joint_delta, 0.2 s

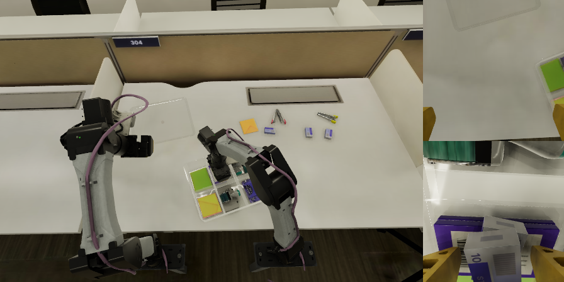R joints 35 120 86 -56 -1 102, 316 -6 31, -1 0 -100, -92 -38 1, 56. L joints 12 78 97 -83 7 12, 276 267 313, 46 -2 -89, -3 -100 1, 94. Camera -91 14 915, 54 1 -84, -2 -100 -2

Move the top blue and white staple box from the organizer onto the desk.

R499500497501501497499
